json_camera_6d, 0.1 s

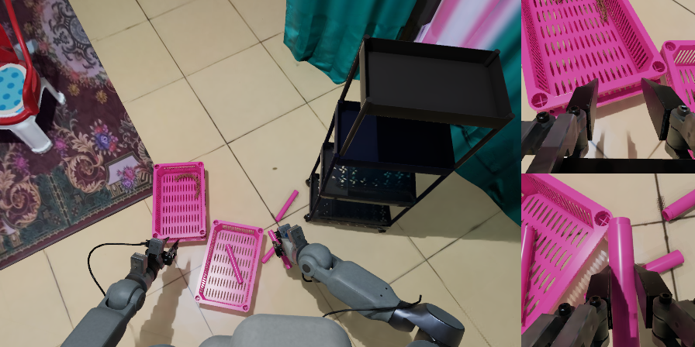R 54 242 1421, -35 -2 94, 87 -37 31, 19. L -301 230 1366, 25 -39 89, 96 21 -18, 37. Camera 1516, 2 -41 -91
{"right": {"position": [0.054, 0.242, 1.421], "rotation": [-0.339, -0.929, -0.147, 0.875, -0.369, 0.314], "gripper": 0.019}, "left": {"position": [-0.301, 0.230, 1.366], "rotation": [0.115, -0.898, -0.425, 0.962, 0.207, -0.177], "gripper": 0.037}}

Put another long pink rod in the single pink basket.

{"right": {"position": [-0.016, 0.236, 1.416], "rotation": [-0.201, -0.973, -0.111, 0.922, -0.226, 0.314], "gripper": 0.000}, "left": {"position": [-0.301, 0.230, 1.366], "rotation": [0.116, -0.898, -0.425, 0.962, 0.208, -0.176], "gripper": 0.038}}
